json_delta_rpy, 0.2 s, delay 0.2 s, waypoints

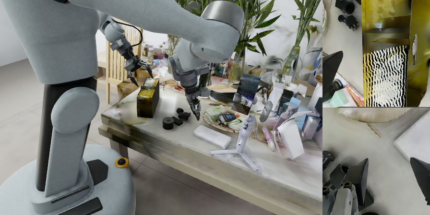R 485 -104 68, 26 -8 -96, -29 -96 0, 50. L 359 178 149, 30 -50 -81, -66 51 -56, 98. Camera -49 -720 631, 41 73 -54, 87 -49 0

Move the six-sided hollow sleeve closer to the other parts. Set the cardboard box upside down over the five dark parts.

{"right": {"position": {"x": 6.2, "y": -35.8, "z": -3.4}, "rotation": {"roll": 0.1, "pitch": -0.1, "yaw": -17.8}}, "left": {"position": {"x": 6.9, "y": -7.0, "z": -11.4}, "rotation": {"roll": 10.6, "pitch": 12.9, "yaw": 0.9}, "grip": 0.99}}
